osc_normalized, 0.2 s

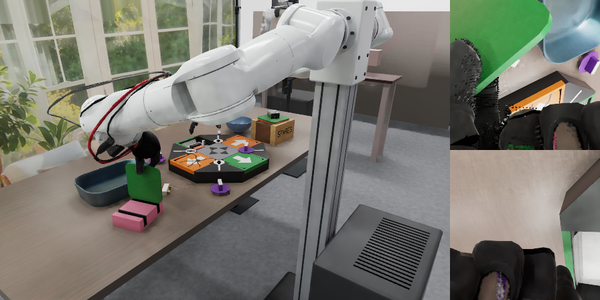R 598 -129 80, -21 -7 -97, -76 -62 21, 87, tips -54 -97 195, -37 -212 200, 0 -131 118, 8 -123 102, 20 -127 101. L 365 400 136, 4 12 -99, 40 -91 -10, 4, tips -16 154 184, -6 152 174, -19 132 96, -3 134 89, 8 132 78. Camera -325 938 550, 56 -73 -38, -79 -61 0

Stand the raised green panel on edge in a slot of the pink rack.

[0.000, 0.000, 0.000, 0.000, 0.000, 0.000, -0.99, 0.000, 0.000, 0.000, 0.000, 0.000, 0.000, 0.000, 0.000, 0.000, 0.000, 0.000, 0.000, 0.000, 0.000, 0.000, -0.002, -0.002, -0.029, 0.000, 0.000, 0.000, 1.00, 0.000, 0.000, 0.000, 0.000, 0.000, 0.000, 0.000, 0.000, 0.000, 0.000, 0.000, 0.000, 0.000, 0.000, 0.000]
